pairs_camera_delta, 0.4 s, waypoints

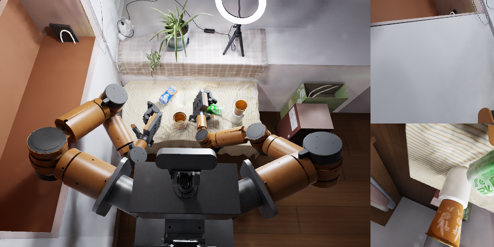R 167 -82 1489, 79 31 53, -25 95 -18, 61, tips -92 -70 152, -119 -142 148, -86 -151 152, -37 -90 43, -19 -109 34. L -262 -29 1333, -87 -33 37, 38 -93 4, 116, tips -96 58 161, -153 181 143, -127 202 140, -37 90 41, -19 109 33. Camera 1391, 1 -42 -91

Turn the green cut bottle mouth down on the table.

R: position x=-1 y=-9 z=-18 rotation rx=+0.0 ry=-0.2 rz=+0.1 grip=-1 thumb thumb_x=+0 thumb_y=+0 thumb_z=+0 index index_x=+0 index_y=+0 index_z=+0 middle middle_x=+0 middle_y=+0 middle_z=+0 ring ring_x=+0 ring_y=+0 ring_z=+0 little little_x=+0 little_y=+0 little_z=+0 | L: position x=+0 y=+0 z=+0 grip=-1 thumb thumb_x=+1 thumb_y=+0 thumb_z=+0 index index_x=+0 index_y=+0 index_z=+0 middle middle_x=+0 middle_y=+0 middle_z=+0 little little_x=+0 little_y=+0 little_z=+0
